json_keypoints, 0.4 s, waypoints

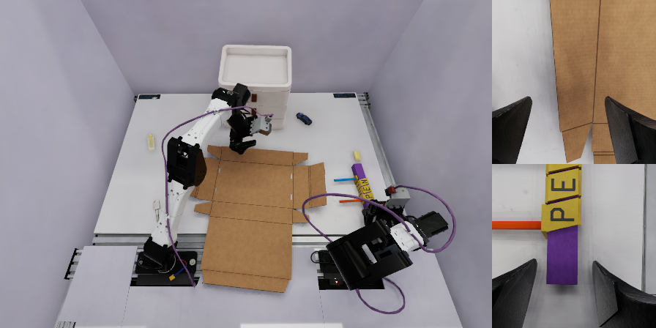R 167 -419 30, 83 2 -56, 2 -100 -2, 60. L 431 46 79, -6 -41 -91, -99 11 1, 81. Camera -117 27 853, 51 1 -86, 0 -100 -2
{"right": {"points": [67.7, -421.6, 97.8, 166.3, -378.7, 31.1, 167.7, -458.7, 29.8]}, "left": {"points": [438.4, 96.0, 188.3, 381.2, 51.9, 80.0, 481.4, 40.8, 78.5]}}

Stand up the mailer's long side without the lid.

{"right": {"points": [67.2, -421.1, 97.9, 165.4, -378.0, 30.7, 166.7, -458.5, 29.3]}, "left": {"points": [437.7, 96.4, 185.9, 379.3, 53.4, 77.7, 480.0, 42.2, 75.2]}}
